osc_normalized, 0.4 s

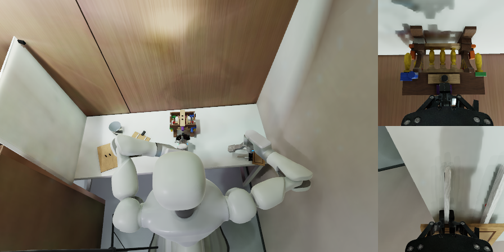R 352 -449 25, -5 -20 -98, 97 -23 0, 7. L 511 -9 138, 79 -3 -62, 3 100 0, 0. Camera -136 -29 1298, 52 -2 -85, -7 -100 -3

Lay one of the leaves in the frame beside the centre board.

[0.001, 0.004, 0.106, 0.000, 0.000, 0.000, 1.00, -0.001, -0.001, 0.000, 0.002, 0.001, -0.003, 1.00]
